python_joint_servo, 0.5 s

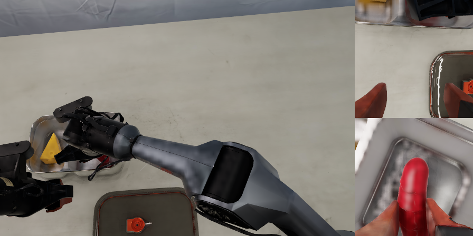R joints 58 139 -119 -11 59 41, 321 146 43, 30 11 -95, 37 -93 1, 26. L joints -10 65 -33 -18 52 4, 189 216 114, 20 -26 -95, -6 -97 25, 59. Camera -12 -3 729, 49 -6 -87, -12 -99 0
right.servo_j([1.020, 2.434, -2.073, -0.189, 1.029, 0.724])
right.gripper.move(0.026)
left.servo_j([-0.167, 1.129, -0.580, -0.314, 0.912, 0.065])
left.gripper.move(0.059)

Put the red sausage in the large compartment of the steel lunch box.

right.servo_j([1.013, 2.447, -2.040, -0.215, 0.967, 0.757])
right.gripper.move(0.016)
left.servo_j([-0.166, 1.129, -0.584, -0.316, 0.914, 0.067])
left.gripper.move(0.060)
